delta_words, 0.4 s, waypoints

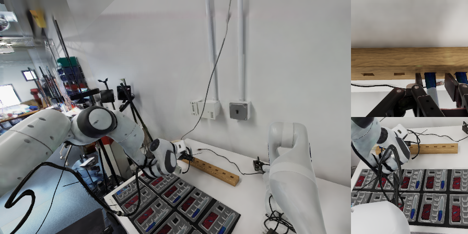R 7 596 802, 51 69 51, -71 0 70, 37. Camera 644, -5 34 94, 99 16 0

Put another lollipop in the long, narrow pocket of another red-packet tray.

R right 1 up 3 near 1 tipaway 0
